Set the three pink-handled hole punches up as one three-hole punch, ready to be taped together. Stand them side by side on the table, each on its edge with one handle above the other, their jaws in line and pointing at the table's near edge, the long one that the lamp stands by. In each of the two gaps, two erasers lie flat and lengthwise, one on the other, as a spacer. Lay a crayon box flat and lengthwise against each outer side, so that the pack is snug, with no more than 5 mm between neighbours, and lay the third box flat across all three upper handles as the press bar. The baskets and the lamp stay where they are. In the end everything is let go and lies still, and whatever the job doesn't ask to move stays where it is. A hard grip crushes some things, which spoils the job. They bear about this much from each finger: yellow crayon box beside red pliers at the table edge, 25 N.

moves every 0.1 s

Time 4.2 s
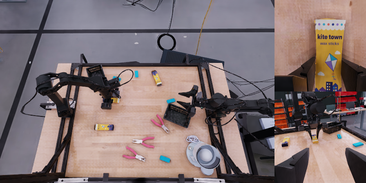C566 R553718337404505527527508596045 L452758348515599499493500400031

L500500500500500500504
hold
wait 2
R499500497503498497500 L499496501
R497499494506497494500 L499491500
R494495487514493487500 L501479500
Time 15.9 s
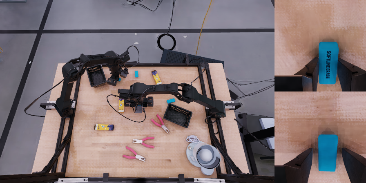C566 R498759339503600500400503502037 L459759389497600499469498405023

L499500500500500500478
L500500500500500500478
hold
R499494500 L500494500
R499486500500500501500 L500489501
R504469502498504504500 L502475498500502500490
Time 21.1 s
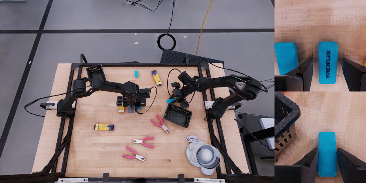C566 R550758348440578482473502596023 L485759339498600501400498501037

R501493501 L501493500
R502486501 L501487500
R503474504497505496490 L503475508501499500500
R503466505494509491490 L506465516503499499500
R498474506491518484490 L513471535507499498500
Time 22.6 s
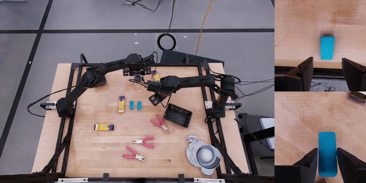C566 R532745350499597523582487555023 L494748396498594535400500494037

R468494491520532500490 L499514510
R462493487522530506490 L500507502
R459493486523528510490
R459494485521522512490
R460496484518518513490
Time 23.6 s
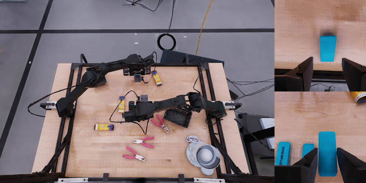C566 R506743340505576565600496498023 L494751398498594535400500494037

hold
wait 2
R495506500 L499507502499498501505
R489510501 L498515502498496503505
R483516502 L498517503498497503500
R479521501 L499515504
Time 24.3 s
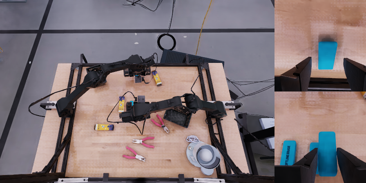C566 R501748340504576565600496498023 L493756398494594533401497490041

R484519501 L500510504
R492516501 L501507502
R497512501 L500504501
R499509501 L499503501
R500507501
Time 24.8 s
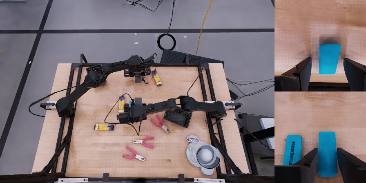C566 R498754340505576565600496498023 L493758400494594533401497490041

R500505500
R501503500
hold
hold
hold
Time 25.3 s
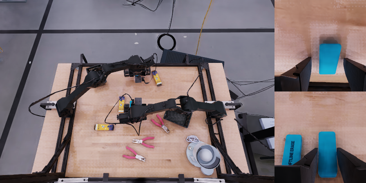C566 R498755340504576565600496498023 L493758400494594533401497490041

hold
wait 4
R500500500500500500516 L500500499500500500460
R499500500500500500516 L500500499500500500460
R499500500500500500514 L500500499500500500471
L500500500500500500478
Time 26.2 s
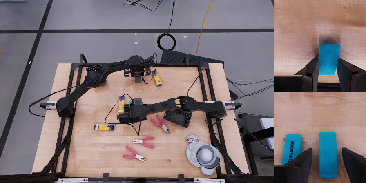C566 R498756341505576565600496498037 L493758400494594533401497490023

L500500500500500500478
L500500500500500500478
hold
R500492500500500501500 L500493500501500499490
R500484500 L500487499
R495474485499493502500 L500471492502500497490
R491469471499486502500 L500459486503501495490
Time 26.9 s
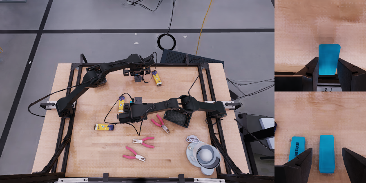C566 R497748337500577564600497503037 L493751398496594535400499491023

R486479449498476501500 L497466466502501496490
R484492437497471500500 L494478451500502498490
R486501428498468499500 L488491442499502500490
R490501429499468499500 L485496443499503501490
R494502429500468499500 L482500444499502501490
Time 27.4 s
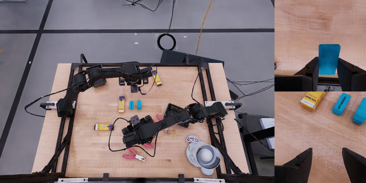C566 R491745305470579553585498552037 L488742373499594535400501495023

R498501428501468499500 L480501444499502502490
R502502429502468500500 L481501444499503502490
R504501429502468501500 L482502443499503502490
R502506442501473501500 L485502450500503502490
R500510453501478501500 L487501458500502501490
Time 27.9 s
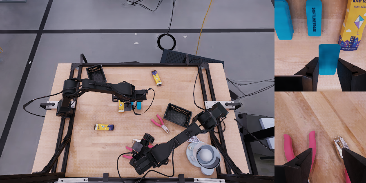C566 R491747273447578532548497588037 L480743346498594534400498499023

R495512479501489501500 L492501473500502501490
R492513496501496500500 L494500483
R494508503 L497500493
R498503501 L499499497
hold
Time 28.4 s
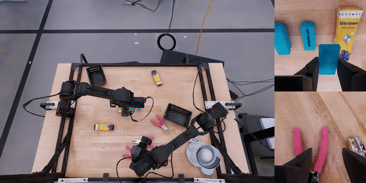C566 R489751270445578529542496591037 L478743340498594535400497502023

hold
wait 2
R495503502500500500491 L505505500
R491508504500499500491 L510510501
R487512506500499500494 L516517501
R485513506 L519521501
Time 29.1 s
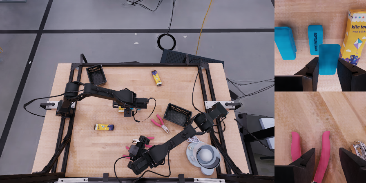C566 R486754271444578528541496591029 L482748340498594535400497501023

R488513505 L514520501
R492509504 L509517501
R495506503 L504512500
R496505501 L501509500
R498503500 L500506500
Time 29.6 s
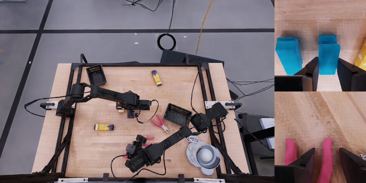C566 R483758273444578528541496591029 L485754340498594535400498501023

L500505500
L500503500
hold
hold
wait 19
R500500500500500500471 L500500501500500500516
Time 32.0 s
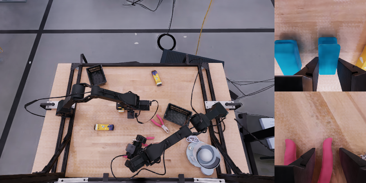C566 R482758273444578528541496591023 L485755340498594535400498501023

R501500499500500500471 L500501500500500500516
R500500500500500500483 L501500500500500500514
R500500500500500500487
R500500501500500500487
R500500500500500500487
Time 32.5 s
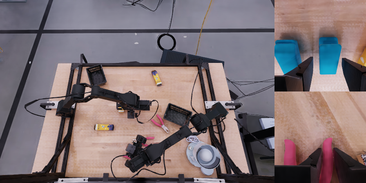C566 R483758273444578528541497591013 L485756340498594535400498501037

hold
R501493499 L500495500
R502486498 L500490500
R506470502499503503490 L500478499499500499500
R509457506498506505490 L500469498499500498500
R510463523494515512490 L500464490493500491500
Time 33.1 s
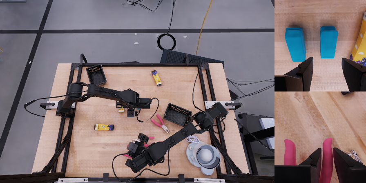C566 R485746275442576530546501589013 L485746340501594534400500501037

R509475540491524519490 L498465484488501486500
R510488549489528523490 L499469479485502481500
R512491549488528523490 L498473478485502480500
R511491548488527524490 L496475477485504480500
R510491547488526524490 L495474478485505481500
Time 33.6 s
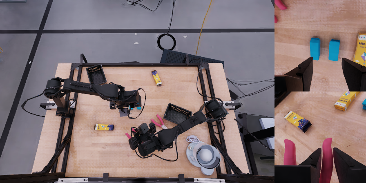C566 R490740298434558547573538556013 L484731330532594509405532500037

R507491545488525525490 L493474477485507481500
R505490544488524526490 L491474477486507480500
R506491538489521523490 L490478480488507483500
R506493533491517520490 L491480483490506485500
R505495522494512514490 L493486488494505490500
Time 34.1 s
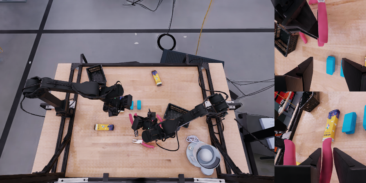C566 R492736316434542562565573520013 L480720320557581486419558500037

R504496514496507508490 L495491492496503493500
R502497506498503504490 L497497496498501497500
hold
hold
hold
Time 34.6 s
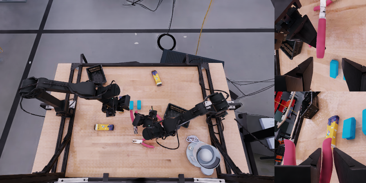C566 R493735319434540564562577516013 L479719319561578483421562500037

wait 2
L504503499500501501500
L509506497
L515509494501501500500
L518511492
L515511494
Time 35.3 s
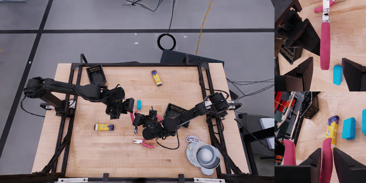C566 R493735319434540564562577516013 L485723316560578482421561502037

L511509497
L506507498
L505506499
L504503499
L502503499
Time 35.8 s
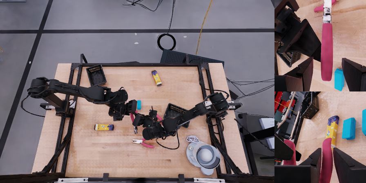C566 R493735319434540564562577516013 L487726315560578482421561502037

L502501500
hold
hold
hold
hold
L500499500501501500463
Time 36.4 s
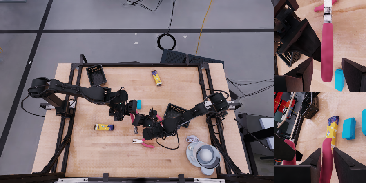C566 R493735319434540564562577516013 L488726315560578483421561502031

L500499500501501500463
L500500500500500500476
L500501500500500501486
L499500500500500501486
L501499500500500500486
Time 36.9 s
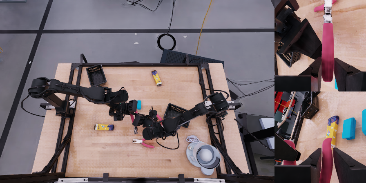C566 R493735319434540564562577516013 L488726315560578483421561502015

hold
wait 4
R500500500500500500515
R500500500500500500515
R500500500500500500513
hold
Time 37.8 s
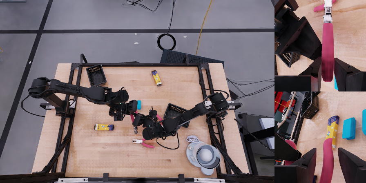C566 R493734319434540564562577516027 L488726315559579483421561502015

hold
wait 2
R506497496
R512493493
R522489483502496493500 L500502504501500502490
R528487476503493487500 L500503507501500504490
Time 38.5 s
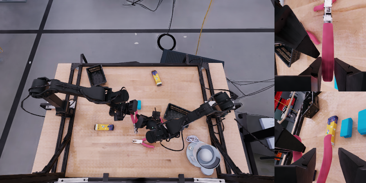C566 R499731314435542563565573519027 L488726316558579483420560502015

R520500474506485477500 L499506517502499509490
R507512477508479470500 L499510523503499514490
R502518480508476466500 L498511530503498518490
R503518478507475467500 L497511532502499520490
R505518478505474468500 L501508533501499520490
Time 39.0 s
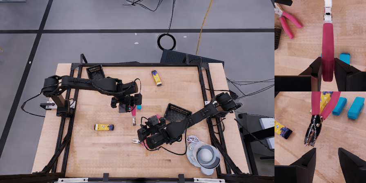C566 R504736303443569546579530553027 L488731329535593488407535502015

R506517478504473468500 L505509532500499520490
R506514477502472468500 L508510531499499519490
R506513477501472469500 L510510530498500517490
R507510475498470471500 L507510526497500515490
R508508475496470471500 L504511522497500513490
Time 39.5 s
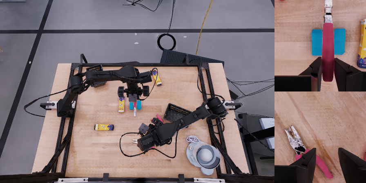C566 R507742291470593524549493587027 L491736344506599485400506501015

R510506475493470472500 L501508515498500509490
R513505475491469473500 L500505509499500505490
R512511479490474479500 L499502503
R510516483491479483500
R506519492495490491500
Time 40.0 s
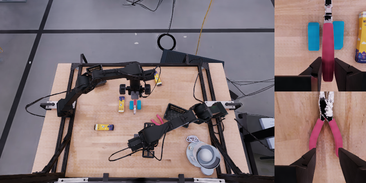C566 R512748281502600503506497600027 L492738347499599483400500501015

R502516497498497497500
R500510500
R500504500
hold
hold
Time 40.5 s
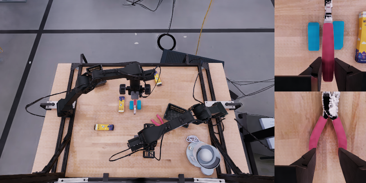C566 R512751281503600502505498600027 L492738347499599483400500501015

hold
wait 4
R498501501500500500539 L500508498
R496501500500500500539 L500516497
R493502501500501500526 L501520498
R492503501500501500508 L501519499
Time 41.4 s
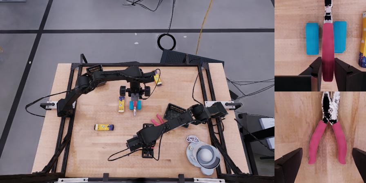C566 R510751281503600502505498600065 L491743346499599483400499501015

R488507502 L501514500
R486511502500502500500 L500511499
R490512502 L500507500
R497514500 L500505500
R500512500 L500503500
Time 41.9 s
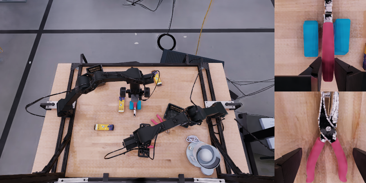C566 R506757282503600502507498600065 L491747347499599484400500501015

R500509500 L500503499
R500504500
R501503500
L501501499
L500501499
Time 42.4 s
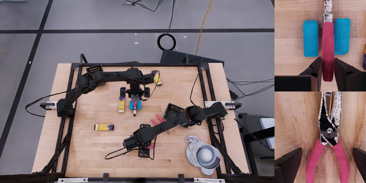C566 R506759282503600502507498600065 L491747347499599484400500501015

hold
hold
hold
hold
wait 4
R500500500500500500460 L500501499499500500514
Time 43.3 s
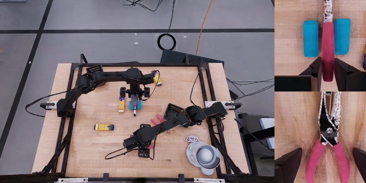C566 R506759282503600502507498600060 L491747347500599484400500501015

R500500499500499500460 L500502499499500500514
R500499500500500500460 L500501499500500500512
R500500500500500500460
R499499500500500500460
R500500500500500500460
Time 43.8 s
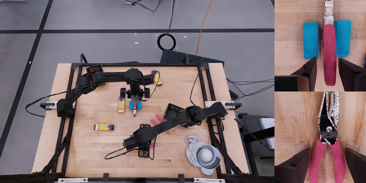C566 R506759282503600502507498600044 L491748346499599483400500501027

hold
R500492500 L500493500
R499484499 L500485500
R496468502499493505490 L501485500
R494457505499487509490 L500488500
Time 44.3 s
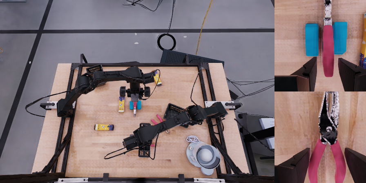C566 R505750282500600501502499600044 L491743346499599483400500501027

R489467511500475514490 L499485500
R486483515502467517490 L500477500
R487494518505463518490 L498471495500500497500
R489495519508463519490 L497469491501500494500
R490495520511464519490 L494474484502500490500
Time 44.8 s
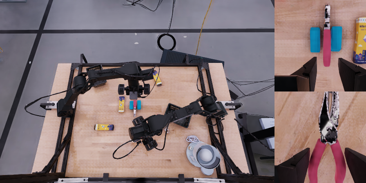C566 R499743290471596497448487584044 L491731344505599484400505501027

R490495519513465519490 L491477479502500487500
R491494520516467519490 L487483477502500485500
R490493520518468520490 L485486475501500484500
R489490520520470519490 L486488474500500482500
R489489520523471519490 L487490473500500481500
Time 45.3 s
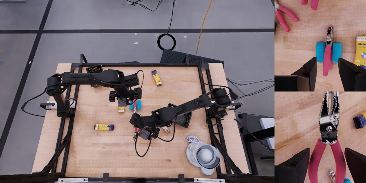C566 R494739299443582497422448535044 L484723332532594487405533501027

R489486520525473519490 L491490473499501481500
R489486520527474518490 L495490473498501481500
R492487517525479515490 L497490477498501483500
R494487516523483513490 L496492480498501486500
R497491510515489509490 L497495487498501490500
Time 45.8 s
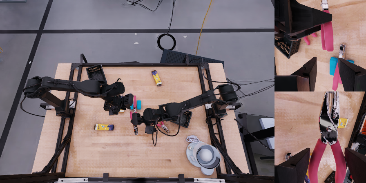C566 R490733308424565500436426480044 L481718320557580483419558501027

R498494507510494506490 L498497492498500494500
R500497504504498503490 L499499497
hold
hold
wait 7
L504507497499499500506
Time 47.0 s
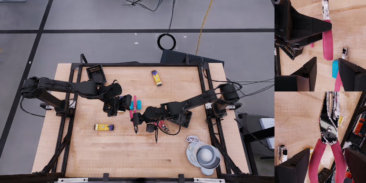C566 R490732309422562500440425473044 L481718319560578482421561500028

L507515495498498499506
L509517494498497499500
L509516496
L509512497
L507509498
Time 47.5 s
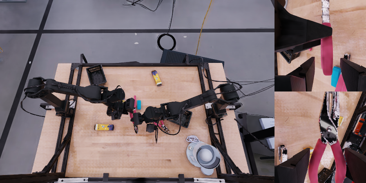C566 R490732309422562500440425473044 L485725316562577483422562497033

L505506498
L503505499
L502502500
hold
hold
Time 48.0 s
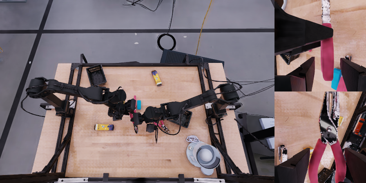C566 R490732309422562500440425473044 L486726316562577483422562497033

hold
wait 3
L500500500500500500467
L500499500500499500467
L500500500500500500480
L501500500500500499486
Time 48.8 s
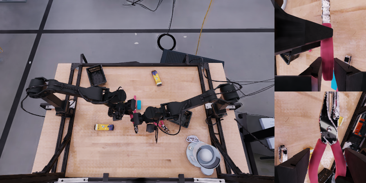C566 R490732309422562500440425473044 L486727316562577483422562497015

L500500500500500500486
L500501500500500500486
hold
hold
hold
